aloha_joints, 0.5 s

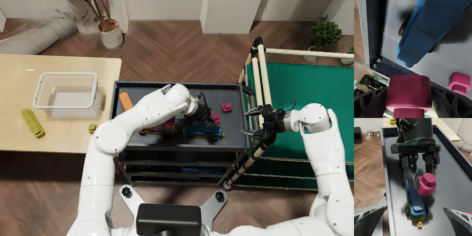R joints -9 -16 10 -76 50 7 77, 459 -285 296, 19 77 -61, 98 -21 4, 67. L joints -3 -86 27 -52 78 -34 32, 516 -173 200, 4 -69 -72, 87 38 -31, 42. Camera 8 -3 1199, 45 0 -89, 4 -100 3
[-0.052, -1.499, 0.468, -0.916, 1.360, -0.589, 0.561, 0.56, -0.162, -0.283, 0.182, -1.326, 0.867, 0.129, 1.352, 0.89]

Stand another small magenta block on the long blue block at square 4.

[-0.050, -1.561, 0.539, -0.883, 1.557, -0.374, 0.691, 0.00, -0.162, -0.283, 0.182, -1.326, 0.867, 0.129, 1.352, 0.90]
